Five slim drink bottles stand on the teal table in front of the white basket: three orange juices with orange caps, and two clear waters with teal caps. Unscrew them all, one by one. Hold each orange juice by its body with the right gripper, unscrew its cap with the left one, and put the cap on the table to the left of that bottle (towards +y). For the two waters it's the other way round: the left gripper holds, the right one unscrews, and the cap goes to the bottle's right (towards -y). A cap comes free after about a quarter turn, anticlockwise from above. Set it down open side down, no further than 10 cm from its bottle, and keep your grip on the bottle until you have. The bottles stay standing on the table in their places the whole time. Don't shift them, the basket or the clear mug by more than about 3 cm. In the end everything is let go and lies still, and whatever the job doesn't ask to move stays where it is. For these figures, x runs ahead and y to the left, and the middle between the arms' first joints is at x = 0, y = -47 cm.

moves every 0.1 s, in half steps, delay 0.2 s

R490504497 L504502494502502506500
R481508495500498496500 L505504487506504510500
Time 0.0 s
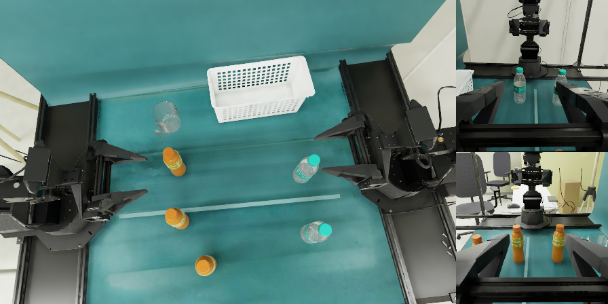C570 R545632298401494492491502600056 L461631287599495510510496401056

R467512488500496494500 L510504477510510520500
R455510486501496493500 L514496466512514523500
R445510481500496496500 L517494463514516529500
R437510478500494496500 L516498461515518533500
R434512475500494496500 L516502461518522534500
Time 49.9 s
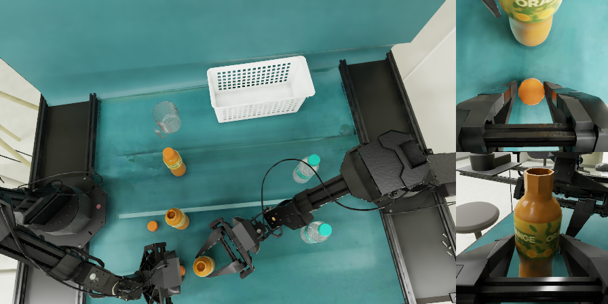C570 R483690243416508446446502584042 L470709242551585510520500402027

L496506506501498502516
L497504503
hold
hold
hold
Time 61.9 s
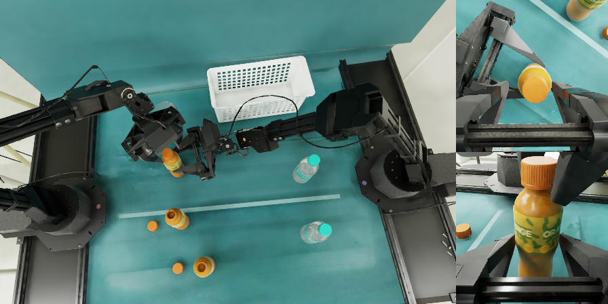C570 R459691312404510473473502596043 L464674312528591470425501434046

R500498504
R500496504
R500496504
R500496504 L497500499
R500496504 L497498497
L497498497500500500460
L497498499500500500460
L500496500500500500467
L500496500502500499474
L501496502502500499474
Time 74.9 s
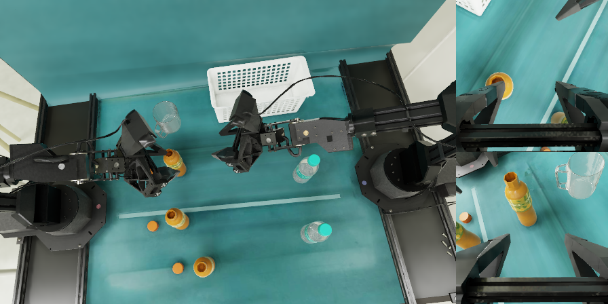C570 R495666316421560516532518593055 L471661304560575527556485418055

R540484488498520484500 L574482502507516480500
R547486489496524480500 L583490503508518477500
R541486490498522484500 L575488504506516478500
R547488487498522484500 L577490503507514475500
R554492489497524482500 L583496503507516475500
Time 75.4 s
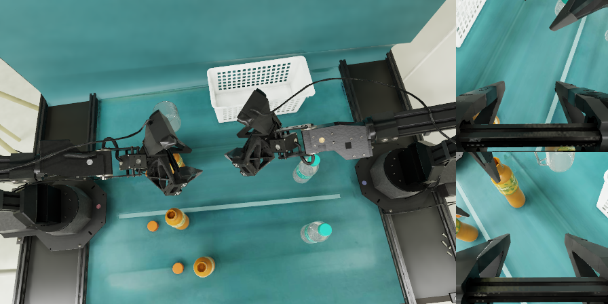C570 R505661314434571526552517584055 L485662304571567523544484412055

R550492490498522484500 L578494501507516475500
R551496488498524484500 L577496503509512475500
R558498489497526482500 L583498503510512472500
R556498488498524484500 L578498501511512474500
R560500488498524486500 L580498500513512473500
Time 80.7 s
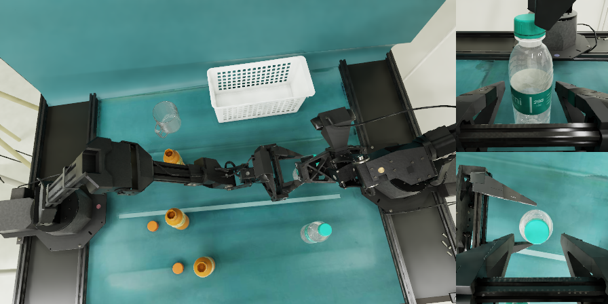C570 R557672307490591541597500525046 L555688307598509517517501401055

R497510510 L516528507
R497510510 L516526507
R499506507 L508524503
R499502507 L503522501
R500500504 L501520502
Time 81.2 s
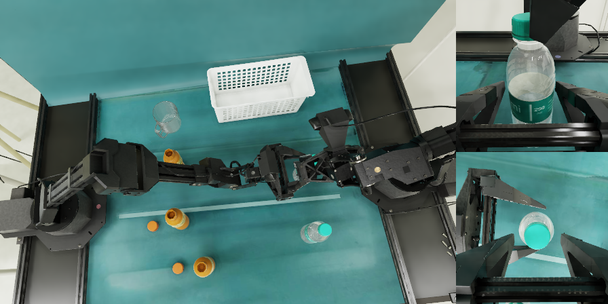C570 R556674308490591541597500524046 L558689308598509517517501401055

R500500504 L499522503
R500500504 L499522503
R500500504 L499520503
L499516503499500503460
L500508500499500503460
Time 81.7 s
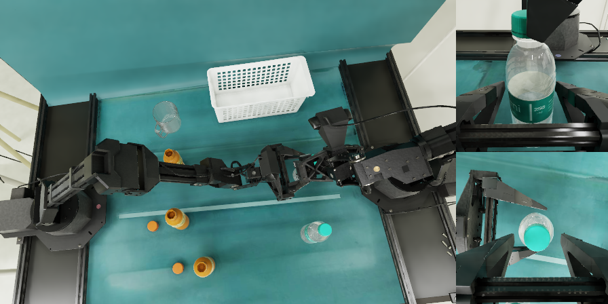C570 R556674308490591541597500524046 L558691308598510517517501401055

L499504503498500501460
L498506501500500500460
L498504501500500500460
L499504503
L499504503
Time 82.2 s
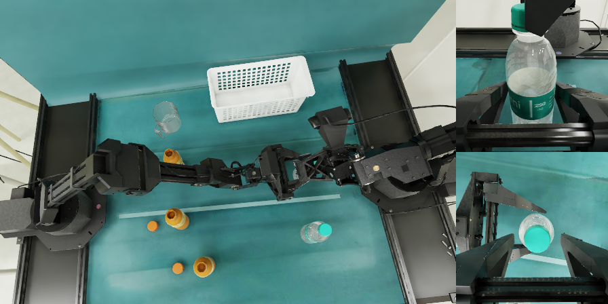C570 R556674308490591541597500524046 L558691308598510517517501401047

L499504503
L499504503
L499504503
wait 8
R500502500500500500460
R500500500500500500460
R500500500500500500468
R500500500500500500472
R500500500500500500472
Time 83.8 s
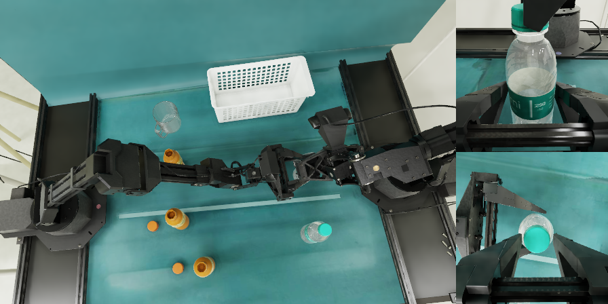C570 R556674308490591541597500524029 L558691308598510517517501401047

R500500500500500500472
R500500500500492500490
R499500498500484500490
R497498499501470502490
R497498499501460502490
R497500499501456502490
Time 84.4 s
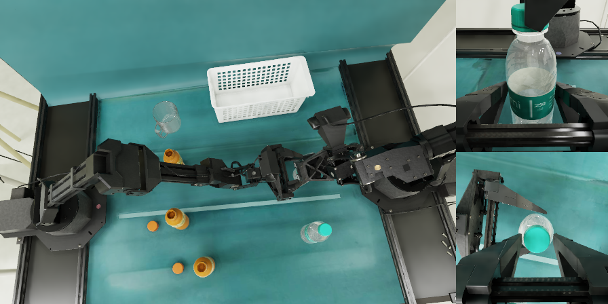C570 R556674308487591540595500533029 L558691308598510517517501401047

R497498499501456502490
R499498498501456502490
R499498498501458502490
R499498498501458502490
R497498499499458503490
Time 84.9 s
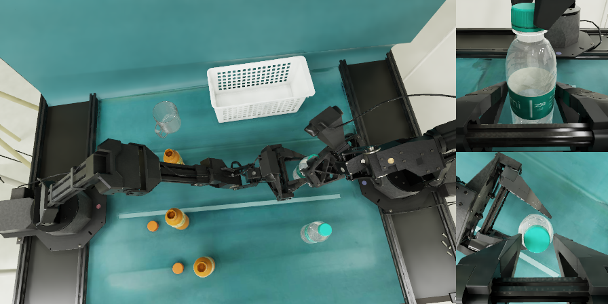C570 R556674309474591533577499564029 L558691308598510517517501401047

R497498499499458503490
R499498498499460503490
R499498498499460503490
R498498496499460503490
R498498496498460501490
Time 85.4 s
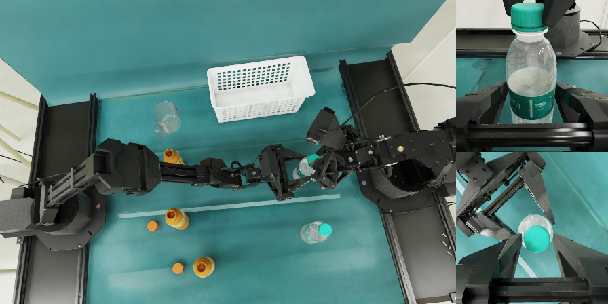C570 R556674309464591522550499586029 L558691308598510517517500401047

R498498496498460501490
R498498496498460501490
R498498496497460503490
R498498496496460502490
R498498496496462502490
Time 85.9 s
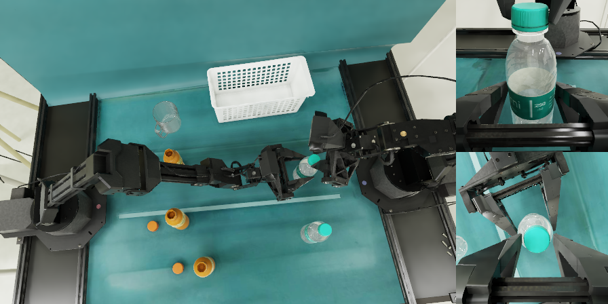C570 R555674308459591509517498599029 L558691308598510517517500401047

R498498496498462501490
R499498498498460501490
R498500496497460499490
R498502496497460499490
R498502496497460497490
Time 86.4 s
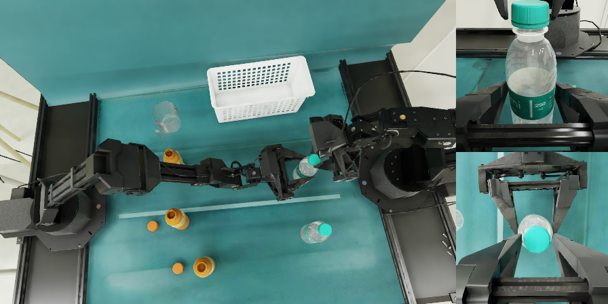C570 R555674308457590496486498599029 L558691308598510517517500401047

R498502496497460497490
R498502496497466497490
R499504498497470497490
R498494496497482497490
R499484498497494497490
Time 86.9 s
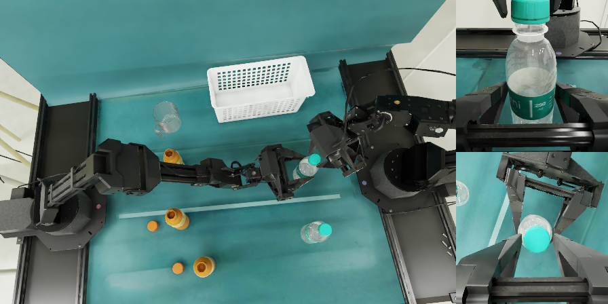C570 R555673308460590483456497590029 L558691308598510517517500401047

R499472498
R497460497
R497466497
R493476499
R492484497
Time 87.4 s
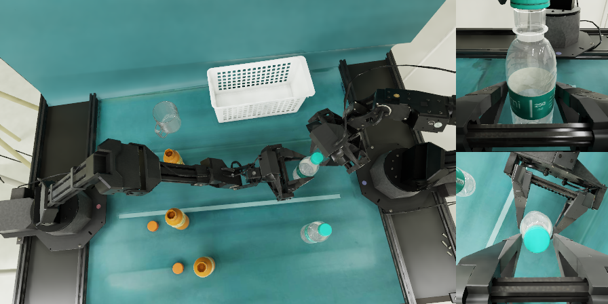C570 R556670308465591480450499587029 L558691308598510517517501401047

R492486497
R492486497
R492486497
R492488497
R495492498
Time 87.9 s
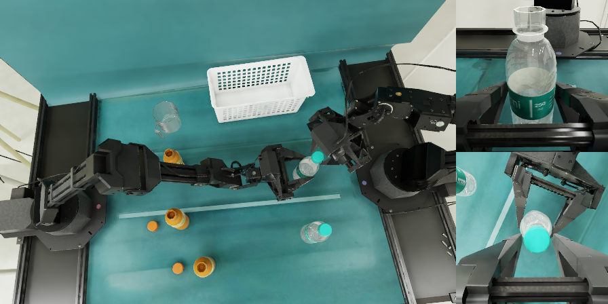C570 R556669308464591480450499587029 L558691308598510517517501401047

R497496499
hold
hold
hold
hold
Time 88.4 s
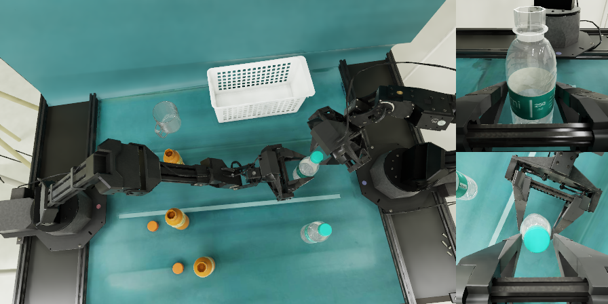C570 R555668307463591480451499587029 L558691308598510517517501401047

hold
R513500512500506500490
R529502523500514500490
R547510535500524500490
R556522542499530498490
R554546538498532496490
R548566534498532496490
R538568525498526496490
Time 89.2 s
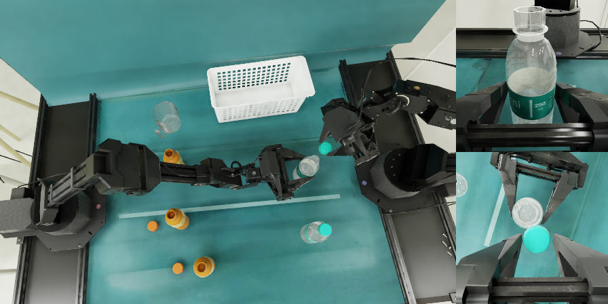C570 R562668314458590486465498593029 L558691308598510517517501401047

R530574520499528498490
R528582517499530498490
R525576514499526498490
R519580510498526496490
R516588507497530497490
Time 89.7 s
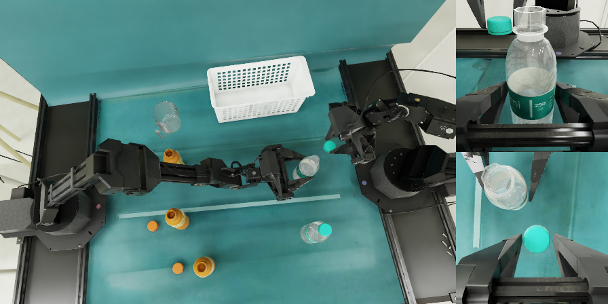C570 R569683320456590497488498599029 L558691308598510517517501401047

R512576504497524497490
R510574498498522496490
R509574494498520496490
R508570493498516496490
R510548492498510496490
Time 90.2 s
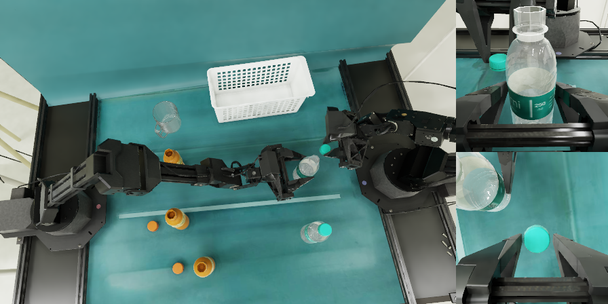C570 R570696323456590505509499600029 L558691308598510517517501401047

R510540492498506496490
R511540491
R510540492498502496490
R511538491
R511534491500502496490
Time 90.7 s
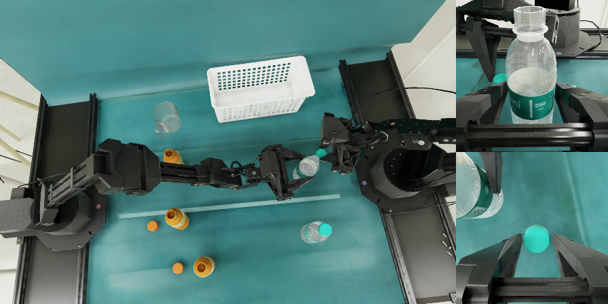C570 R570705323456589508517500598029 L558691308598510517517501401047

R514530492
R513528490
R513528490498498494490
R515528490498498494490
R515522490498498494490
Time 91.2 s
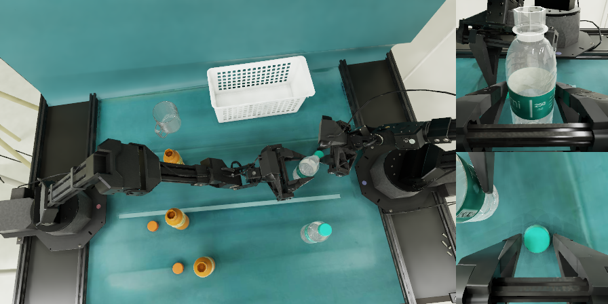C570 R569709323456589510519499598029 L558691308598510517517501401047

R516518491
R516514491
R516512491
R515512490
R515512490
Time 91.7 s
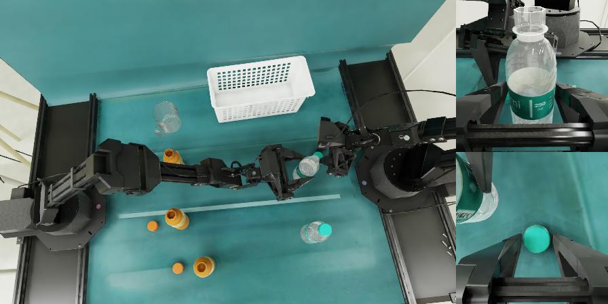C570 R569710323456589509519500598029 L558691308598510517517501401047

R510510494498498496518
R507506495499498498518
R505504496499500498514
hold
hold
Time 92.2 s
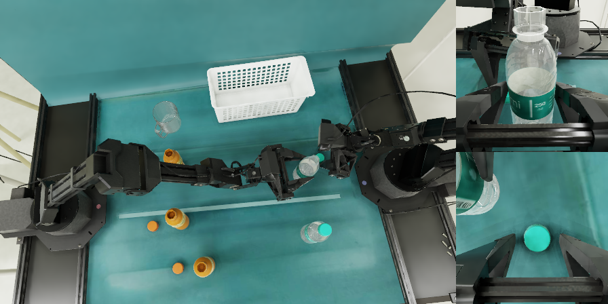C570 R571711322458590508518500598044 L558691308598510517517501401047

hold
hold
L500502500500500500514
L499500498500500500510
L500500500500500500508
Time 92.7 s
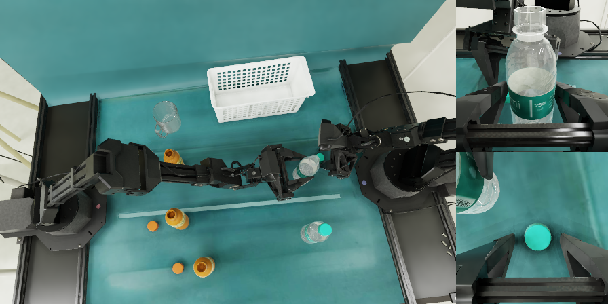C570 R571711322458590508519500598044 L558691308598510517517501401047

L504488494
L504486490
L503488492
L503488492
L503488492
L503488492
L503490492
L504490494
L503490497
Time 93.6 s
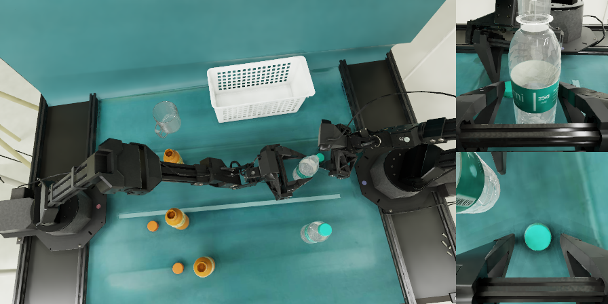C570 R571711321458590508519500598044 L558693309598511517517501401055

L503490497
L504492498
L502494499
L502492499
L503494501
L502494499
L503492501
L500494500
L500496500
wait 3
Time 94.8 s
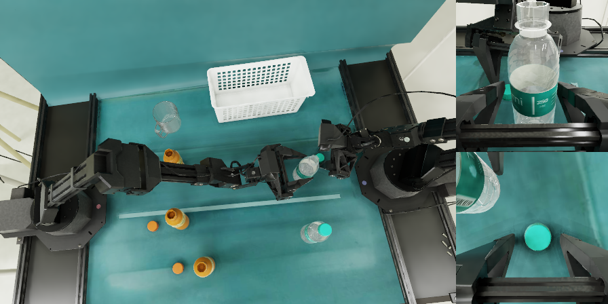C570 R571711321458590508519500598044 L558692308598510517517501401055

R500496500 L496500500
R500492500 L491500499
R502482499 L477500496
R502474499 L465504493
R504454500 L443500488
R503436503 L426496487
R502444506 L438498491
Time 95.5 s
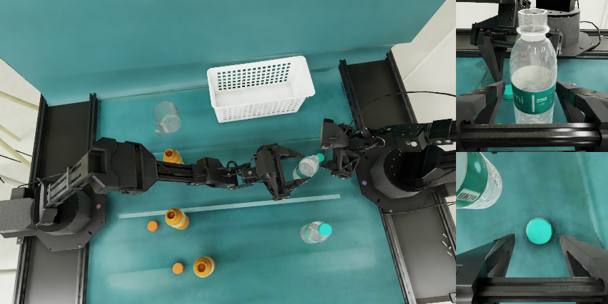C570 R573708320459591507520501598044 L553690308598509517517501401055

R506440498504502498511 L450498484500504504500
R509430490500506496511 L452502477499506507500
R507430486502504495507 L458502476499506507500
R504428479501506493500 L467504472499508509500
R502422473500510494500 L474504467499510509500
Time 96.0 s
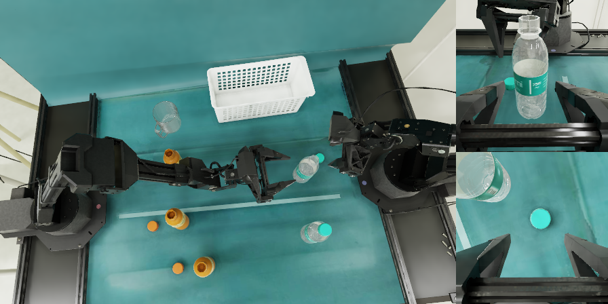C570 R576695319462592508523501597055 L543685304598510515515500401055

R498430475500508496500 L479508470500510511500
R491430471502512495500 L483510468498512512500
R483428464501518493500 L487510462498512512500
R482438466500510496500 L488514470500510511500
R477444464503512497500 L491514467499512509500
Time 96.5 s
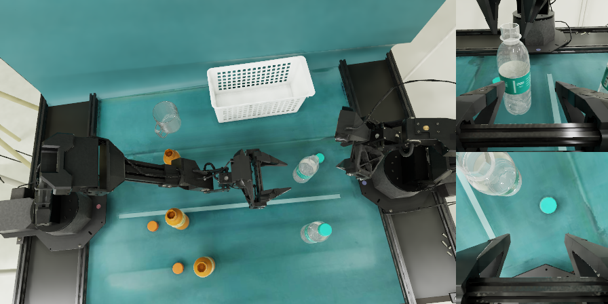C570 R576683313468594511534500594055 L540682299599513508508501400055

R471444460503522497500 L491516463498512512500
R472452457504514498500 L493518468500510511500
R470456452504516500500 L493518466500512511500
R467458446507524501500 L496518463499514509500
R468460444507518501500 L496514465500512506500
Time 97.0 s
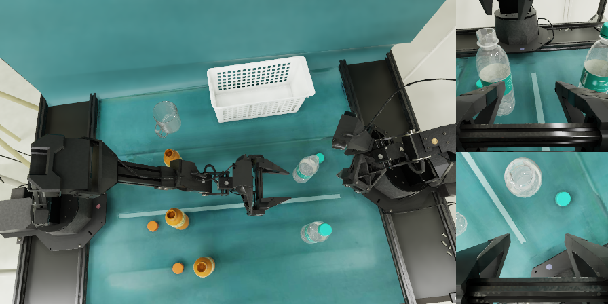C570 R572673304474595516547498588055 L540680292599517500500501400055

R471464439508518503500 L498514464500512506500
R469468435509524507500 L500512463500512506500
R471472430509524507500 L500512463500512506500
R474476426510522509500 L502510462502512504500
R476480425511524511500 L502510462502512504500
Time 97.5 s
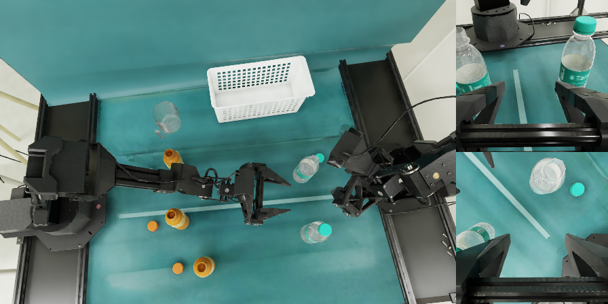C570 R566666289477594527565494575055 L540681283597520490489501401055

R479482427511524511500 L503510464500512504500
R483486427511524511500 L502512467500512504500
R485488432510522513500 L501512471502510504500
R488490440509518511500 L500514474502508504500
R491490452506514510500 L502516478501508502500
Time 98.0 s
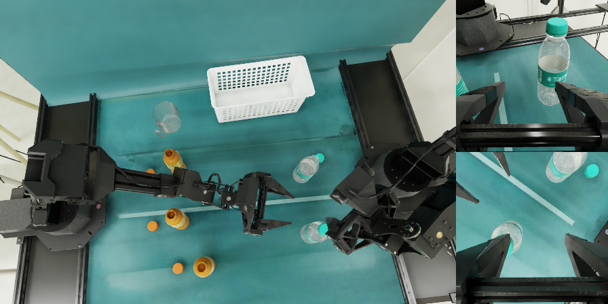C570 R563665274478590538579494561055 L541680276596521482481501402055

R493488473505508507500 L501516487
R493488477503506507500 L500518489
R493490477503508507500 L498522490498502505500
R495490476503508507500 L500522489500504504500
R496490480503506507500 L500522489500504504500
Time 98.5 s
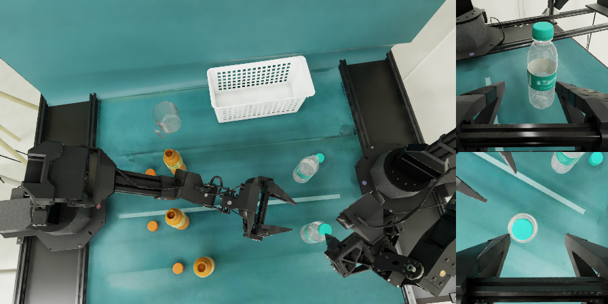C570 R562665266478587544584495553055 L541680273595521478477502403055

R495488483503506507500 L501522491
R495488483503504507500 L499524492
R495490483502504506500 L499526492500502504500
R496488484502504506500 L500526494500502504500
R494488491502504506500 L500524496
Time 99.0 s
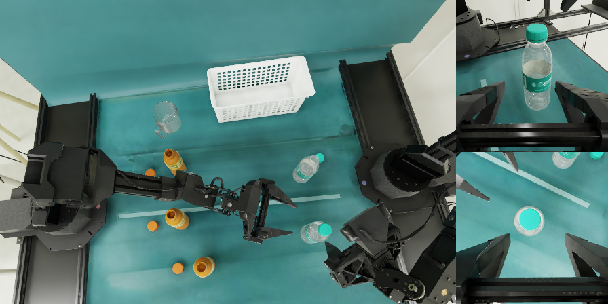C570 R562666261477585547587496549055 L541679270595521476475502403055

R496488495 L498526496
R495486498 L497526499
R496486500 L497526499499500507500
R496486500 L497526499
R496488500 L499520498
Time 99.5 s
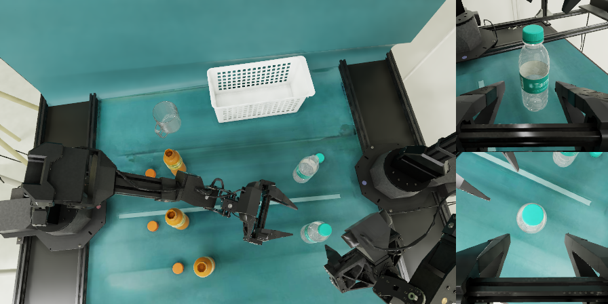C570 R562666260477585548588496547055 L541679270595521475474502403055

R497490499 L500512500
R497492499 L501506502
R500494500
R500496500
hold
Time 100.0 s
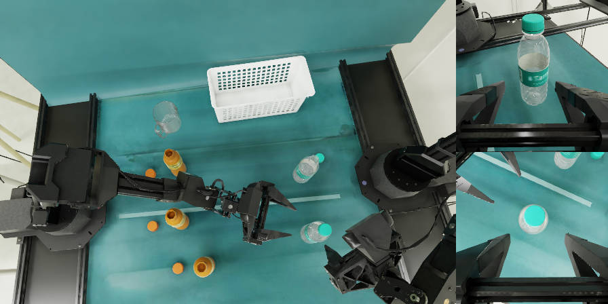C570 R562665260476584549588497548055 L541682270594523475474501403055

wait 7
R496508506498500501490 L514512492
R490516513494500502490 L530522483
R487528521494502502494 L548530480
R487534527 L554530480
R490530523 L545522488
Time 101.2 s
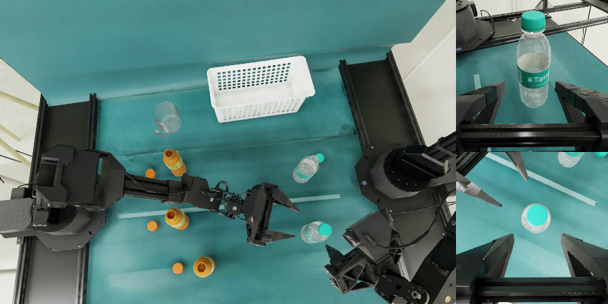C570 R561666260474585545588501548046 L546686268594523475474500403055

R493528520 L538516493
R492526518 L535512495
R492524518 L533510495
R494522517 L528508495
R497516514 L517500495
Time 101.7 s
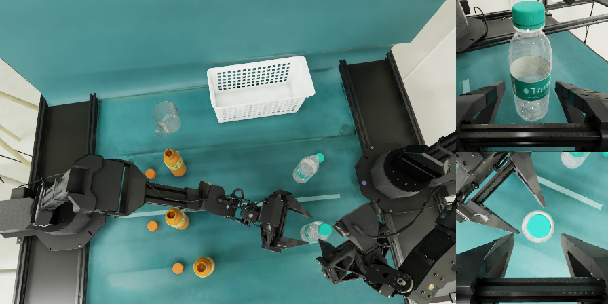C570 R559671263474586545588502548046 L554691265594524475474501403055

R499516513 L514500497
R499516513 L514498498
R499518513 L518498497
R497516514 L518498497
R497516514 L516496498
